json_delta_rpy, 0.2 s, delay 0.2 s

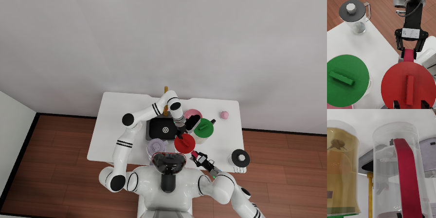R 176 -168 249, 67 66 -35, -70 71 0, 26. L 275 -87 344, -18 -24 -95, -79 62 -1, 40. Camera -23 16 1345, 42 2 -91, 5 -100 0

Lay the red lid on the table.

{"right": {"grip": 0.00}, "left": {"position": {"x": -2.7, "y": 4.5, "z": 1.5}, "rotation": {"roll": -0.1, "pitch": 0.2, "yaw": -2.5}}}
